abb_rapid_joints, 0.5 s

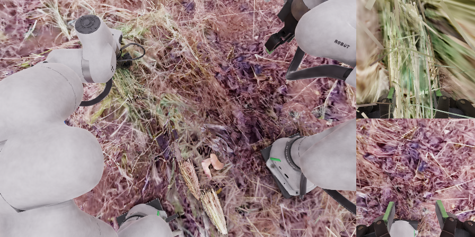R joints 7 -35 -12 -154 -7 120 -6, 356 -344 265, 2 1 -100, 15 -99 0, 71. L joints 8 30 -22 -117 18 144 -32, 577 168 48, 0 0 -100, 14 -99 0, 57. Camera 143 103 933, 18 -8 -98, -41 -91 0
T_ROB_R: MoveAbsJ [6.9,-34.7,-11.6,-153.7,-7.2,120.5,-5.7], vmax, fine, tool0;
T_ROB_R: g_MoveTo 71.3;
T_ROB_L: MoveAbsJ [8.0,29.9,-21.6,-117.0,17.9,143.7,-31.7], vmax, fine, tool0;
T_ROB_L: g_MoveTo 57.3;

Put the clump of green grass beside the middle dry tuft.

T_ROB_R: MoveAbsJ [6.3,-33.0,-11.6,-152.7,-7.6,120.3,-8.0], vmax, fine, tool0;
T_ROB_R: g_MoveTo 70.5;
T_ROB_L: g_MoveTo 35.7;
